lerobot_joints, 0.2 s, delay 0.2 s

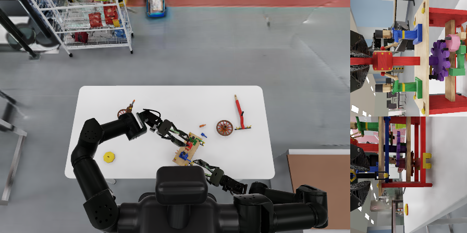R joints -25 -77 92 -120 152 31 11, 252 -75 130, 50 84 -24, -86 51 -1, 18. L joints -84 35 -120 -81 -111 32 60, 341 -47 207, -48 -84 -25, 87 -50 1, 12. Camera 29 1 1346, 37 1 -93, 1 -100 -1
{"right_j1.pos": -25.0, "right_j2.pos": -76.9, "right_j3.pos": 92.1, "right_j4.pos": -120.0, "right_j5.pos": 152.0, "right_j6.pos": 31.1, "right_j7.pos": 11.1, "right_grip.pos": 19, "left_j1.pos": -83.6, "left_j2.pos": 34.6, "left_j3.pos": -120.3, "left_j4.pos": -80.7, "left_j5.pos": -111.5, "left_j6.pos": 31.5, "left_j7.pos": 60.1, "left_grip.pos": 13}

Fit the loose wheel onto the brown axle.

{"right_j1.pos": -23.9, "right_j2.pos": -80.4, "right_j3.pos": 92.8, "right_j4.pos": -119.9, "right_j5.pos": 153.1, "right_j6.pos": 34.9, "right_j7.pos": 10.7, "right_grip.pos": 19, "left_j1.pos": -83.7, "left_j2.pos": 35.2, "left_j3.pos": -120.2, "left_j4.pos": -80.2, "left_j5.pos": -110.9, "left_j6.pos": 31.6, "left_j7.pos": 61.5, "left_grip.pos": 26}
